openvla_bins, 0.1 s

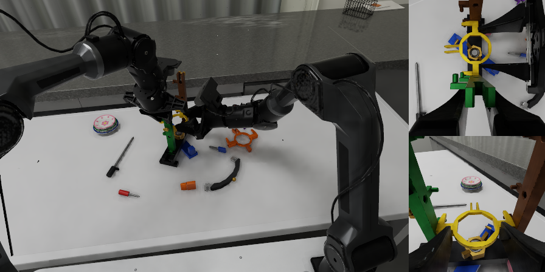R -56 -43 751, -88 7 46, 30 -67 67, 53. L -97 -47 668, 16 42 89, 95 19 -26, 18. Camera 582, -4 -72 -70

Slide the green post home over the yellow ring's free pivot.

128 128 128 128 128 128 169 128 128 128 128 128 128 80
